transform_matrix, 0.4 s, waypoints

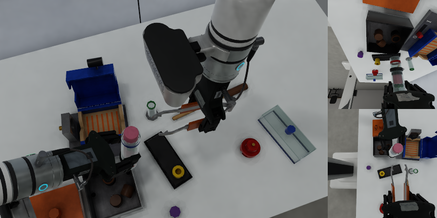R 344 -69 196, -6 10 -99, 100 2 -6, 40. L 336 72 144, 15 -81 -57, 98 20 -3, 34. Camera 170 53 679, 38 -12 -92, -30 -95 0
right matrix: -0.014 0.998 -0.060 0.344 0.994 0.020 0.104 -0.069 0.105 -0.058 -0.993 0.196; gripper: 0.040
left matrix: -0.140 0.978 0.152 0.336 0.555 0.205 -0.806 0.072 -0.820 -0.029 -0.572 0.144; gripper: 0.034

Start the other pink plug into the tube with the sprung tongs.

right matrix: -0.192 0.981 -0.021 0.351 0.981 0.193 0.027 -0.122 0.030 -0.015 -0.999 0.105; gripper: 0.038
left matrix: -0.176 0.973 0.149 0.337 0.583 0.225 -0.781 0.072 -0.793 -0.051 -0.607 0.144; gripper: 0.020
